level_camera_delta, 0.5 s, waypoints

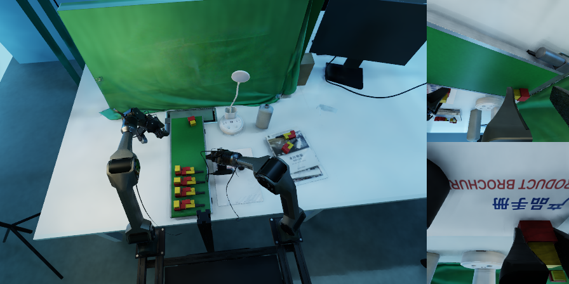R 15 1015 546, -4 87 50, -100 1 -10, 37. L -264 917 641, 40 87 28, -53 -2 85, 52. Camera 1040, -1 85 53, 100 2 0

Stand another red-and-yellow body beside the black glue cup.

R500500501500500500515 L500500500500500500501
